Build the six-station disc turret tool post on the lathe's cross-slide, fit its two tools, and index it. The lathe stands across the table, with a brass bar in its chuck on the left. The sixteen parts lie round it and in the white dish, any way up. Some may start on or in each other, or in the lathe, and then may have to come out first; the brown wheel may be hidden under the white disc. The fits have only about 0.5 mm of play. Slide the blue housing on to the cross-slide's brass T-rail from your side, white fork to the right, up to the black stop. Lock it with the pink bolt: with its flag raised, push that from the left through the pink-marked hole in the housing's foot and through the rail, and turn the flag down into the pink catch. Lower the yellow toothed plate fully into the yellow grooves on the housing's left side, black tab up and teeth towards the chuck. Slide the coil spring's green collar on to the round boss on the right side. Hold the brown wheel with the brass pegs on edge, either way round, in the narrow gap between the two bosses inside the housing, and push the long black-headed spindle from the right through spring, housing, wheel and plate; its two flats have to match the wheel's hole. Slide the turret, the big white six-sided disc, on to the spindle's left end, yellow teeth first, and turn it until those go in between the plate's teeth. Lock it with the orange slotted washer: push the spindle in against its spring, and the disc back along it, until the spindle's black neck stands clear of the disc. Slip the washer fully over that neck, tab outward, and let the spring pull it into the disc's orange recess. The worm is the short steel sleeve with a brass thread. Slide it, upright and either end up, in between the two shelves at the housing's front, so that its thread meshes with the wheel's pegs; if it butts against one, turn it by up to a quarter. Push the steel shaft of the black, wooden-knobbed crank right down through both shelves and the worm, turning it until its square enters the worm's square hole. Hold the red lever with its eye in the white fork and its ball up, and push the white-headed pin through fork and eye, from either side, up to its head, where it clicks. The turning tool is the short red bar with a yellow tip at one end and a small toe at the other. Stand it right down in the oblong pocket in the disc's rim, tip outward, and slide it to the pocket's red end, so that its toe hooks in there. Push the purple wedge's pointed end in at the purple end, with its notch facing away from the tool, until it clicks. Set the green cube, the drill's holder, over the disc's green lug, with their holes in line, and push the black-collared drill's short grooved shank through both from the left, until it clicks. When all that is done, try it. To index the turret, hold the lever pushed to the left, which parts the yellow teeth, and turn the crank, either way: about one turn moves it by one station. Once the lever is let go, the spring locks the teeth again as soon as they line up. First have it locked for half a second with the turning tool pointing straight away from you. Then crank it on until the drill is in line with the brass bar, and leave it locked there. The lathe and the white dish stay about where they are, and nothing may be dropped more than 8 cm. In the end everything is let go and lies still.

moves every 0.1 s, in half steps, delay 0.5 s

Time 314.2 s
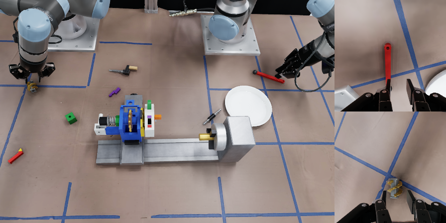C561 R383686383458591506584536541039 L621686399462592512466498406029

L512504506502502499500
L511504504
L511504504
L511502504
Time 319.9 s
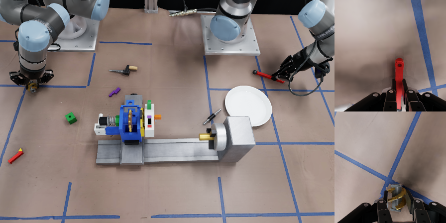C561 R378696383458590506584537540034 L623698403465593513465500406012

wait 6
R502488503 L497488500
R502476503 L497476500
R504466502 L497466500
R502458499 L500458500
R511458494495500496490 L496456495
R520460493492500496490 L491454495
R527462492488500494490 L485454491
R528466491488500494490 L484458489
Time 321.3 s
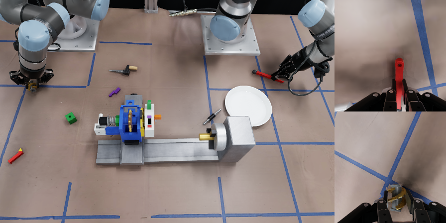C561 R378695383458590506584536540034 L622697403465593514465500406012

R534472489487500493490 L480462487500498500490
R540478490484500492490 L476464485501496502490
R544484489484500492490 L472468484
R546488487483500491490 L469470483
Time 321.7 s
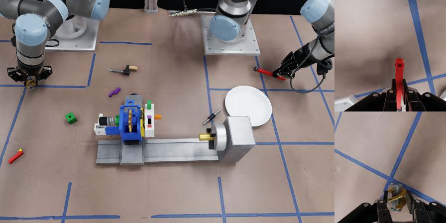C561 R380690383459591505584536539034 L621692403465593514465500406012

R546488487481498492490 L468470482501496502490
R547490486481498492490 L467470480
R547490486480498490490 L465470481501496502490
R547490486481500492490 L467472480
